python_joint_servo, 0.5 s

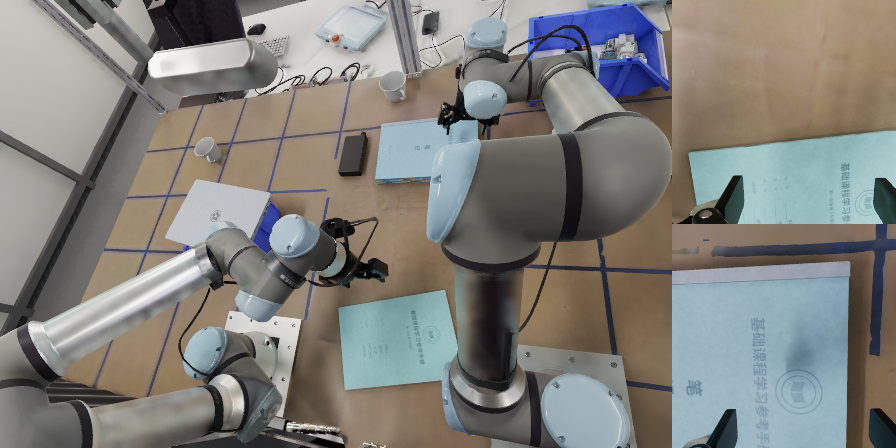R joints 91 -59 87 -119 -81 2, 664 -187 92, 0 16 -99, -1 -99 -16, 88. L joints -125 -76 -134 -54 84 -45, 211 29 144, 3 -15 -99, 17 -97 15, 87. Camera 4 -215 927, 39 37 -84, 15 -93 -34
right.servo_j([1.588, -1.031, 1.521, -2.075, -1.412, 0.032])
right.gripper.move(0.088)
left.servo_j([-2.181, -1.333, -2.332, -0.941, 1.473, -0.793])
left.gripper.move(0.087)

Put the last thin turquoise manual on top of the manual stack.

left.servo_j([-2.312, -1.023, -2.666, -0.884, 1.489, -0.989])
